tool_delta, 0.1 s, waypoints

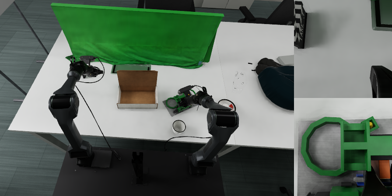R 262 900 524, -19 90 39, 91 1 42, 26. L -316 804 675, 10 85 51, 100 -8 -6, 0. Camera 934, 2 85 52, 100 -2 0

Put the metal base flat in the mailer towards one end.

R501500500500500500499 L533453503500503501500
